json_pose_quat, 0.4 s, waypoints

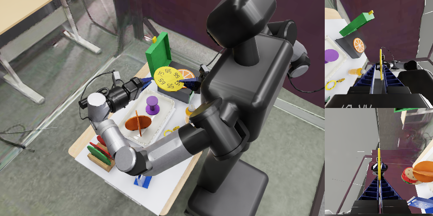R 250 -65 316, 84 48 25, 21 13 -97, 6. L 356 23 346, -17 -96 -20, -26 -15 95, 25. Camera -57 585 1182, 29 -47 -84, -85 -53 0
{"right": {"position": [0.250, -0.065, 0.316], "rotation": [0.684, -0.530, 0.309, -0.394], "gripper": 0.006}, "left": {"position": [0.356, 0.023, 0.346], "rotation": [0.633, 0.758, -0.158, 0.018], "gripper": 0.025}}

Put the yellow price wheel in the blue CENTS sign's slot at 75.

{"right": {"rotation": [0.684, -0.530, 0.310, -0.394], "gripper": 0.000}, "left": {"position": [0.357, 0.018, 0.353], "rotation": [0.643, 0.750, -0.152, 0.004]}}
